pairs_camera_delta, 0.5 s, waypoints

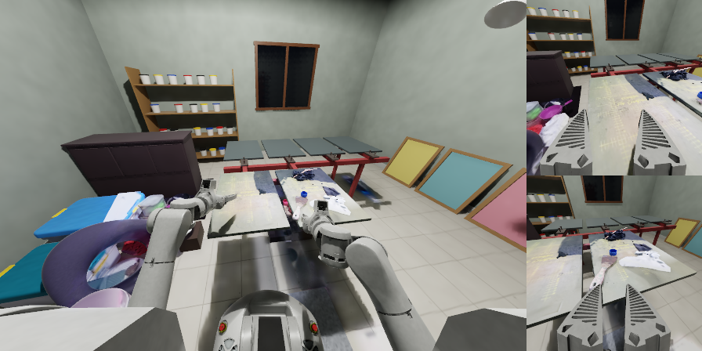R 223 195 693, 14 8 99, 99 8 -15, 54. L -207 102 774, 10 -3 99, 99 6 -10, 119. Base. Camera 590, 0 -86 -50

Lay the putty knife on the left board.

R: rotation rx=+0.0 ry=+0.0 rz=-0.1 grip=+1 | L: position x=+0 y=+0 z=+0 | base forward=+19 left=+16 turn_left=-0.8
